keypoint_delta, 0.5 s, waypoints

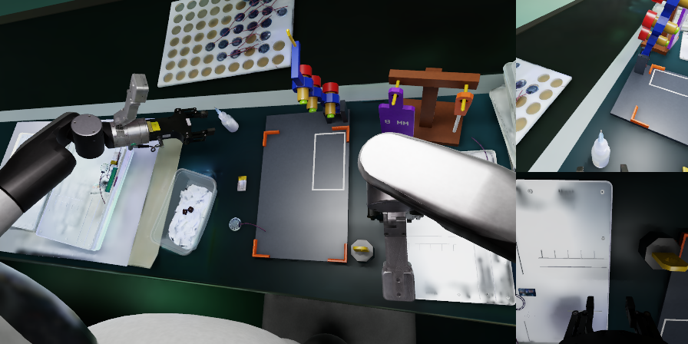R 8 707 148, 0 100 0, -100 0 7, 40. L -389 697 401, 73 62 30, 39 0 -92, 46. Camera 773, -32 89 33, 94 34 0

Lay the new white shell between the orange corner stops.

R499555500475500503525500500 L500500500502500496498500504
